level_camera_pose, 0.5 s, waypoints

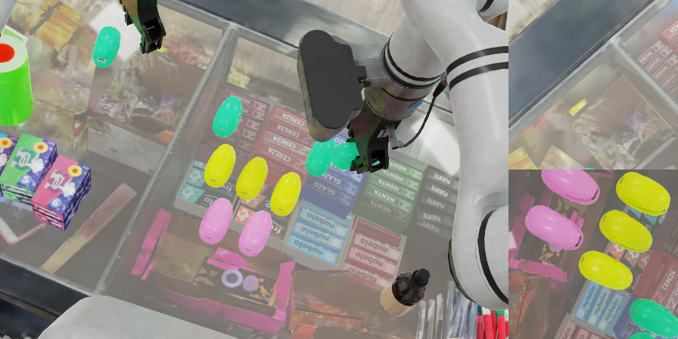R 250 639 420, 8 99 13, -18 -11 98, 23. L -18 630 560, 4 97 23, 52 18 -84, 38. Camera 709, 17 85 51, 98 -19 0
R562660355508599513482489598023 L496658390504597523552518416038

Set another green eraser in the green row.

R556660359504598517446488583000 L485659396501597524506524403038
